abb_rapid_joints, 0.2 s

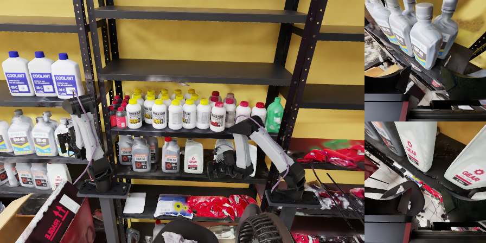R joints 46 149 43 81 8 4, 323 -98 75, 72 55 -42, 61 -80 0, 87. L joints 44 107 14 85 5 1, 281 653 258, 77 62 -16, 63 -78 0, 87. Camera -806 45 986, 88 3 -47, 4 -100 2
T_ROB_R: MoveAbsJ [45.8,149.4,43.3,81.0,7.7,3.5], vmax, fine, tool0;
T_ROB_R: g_MoveTo 87.0;
T_ROB_L: MoveAbsJ [44.1,107.1,13.6,84.6,5.1,0.7], vmax, fine, tool0;
T_ROB_L: g_MoveTo 87.0;

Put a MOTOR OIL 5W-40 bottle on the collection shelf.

T_ROB_R: MoveAbsJ [46.0,151.8,46.6,83.7,8.1,3.2], vmax, fine, tool0;
